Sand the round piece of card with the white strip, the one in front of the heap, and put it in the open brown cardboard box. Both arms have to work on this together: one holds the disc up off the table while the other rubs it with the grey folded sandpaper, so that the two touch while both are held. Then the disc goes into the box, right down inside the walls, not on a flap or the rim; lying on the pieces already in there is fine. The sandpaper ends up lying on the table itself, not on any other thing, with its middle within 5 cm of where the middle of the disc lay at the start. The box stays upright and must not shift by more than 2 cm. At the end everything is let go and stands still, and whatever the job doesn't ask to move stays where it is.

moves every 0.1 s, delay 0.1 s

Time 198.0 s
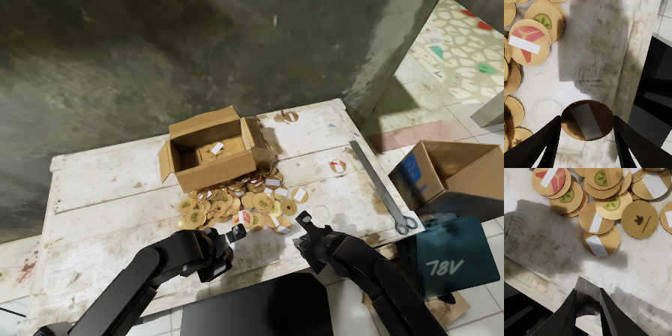C562 R533660278454583533569510571022e593601198 L486655270537592512544494410054e416601208

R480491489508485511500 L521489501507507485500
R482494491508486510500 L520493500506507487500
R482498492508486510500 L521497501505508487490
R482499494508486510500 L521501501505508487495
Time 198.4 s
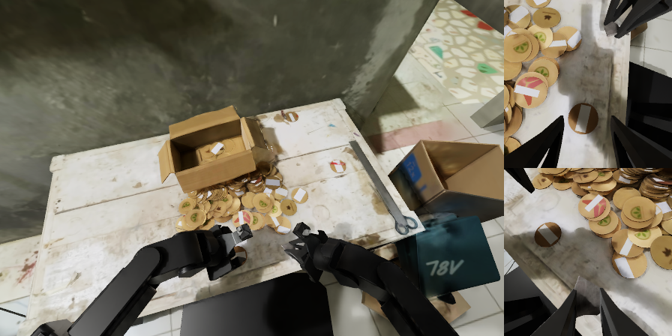C562 R524657274434568531552512585022e598599201 L498650272560578517534494406044e416601210

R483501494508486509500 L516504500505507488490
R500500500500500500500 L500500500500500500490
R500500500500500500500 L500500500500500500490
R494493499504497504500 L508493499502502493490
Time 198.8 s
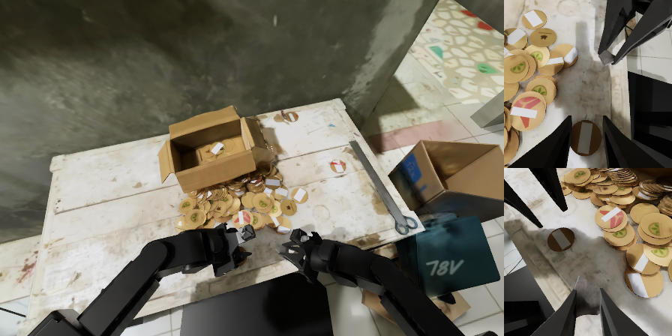C562 R522657275428562530546510589022e600599205 L501651274567572518530496405029e416601213

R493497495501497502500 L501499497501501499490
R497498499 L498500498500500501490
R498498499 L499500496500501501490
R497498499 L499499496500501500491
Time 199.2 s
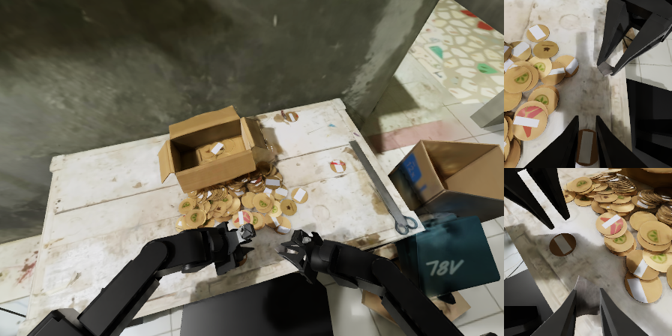C562 R521657274426561529543510590022e600599204 L502650275568571519529497404013e416601213

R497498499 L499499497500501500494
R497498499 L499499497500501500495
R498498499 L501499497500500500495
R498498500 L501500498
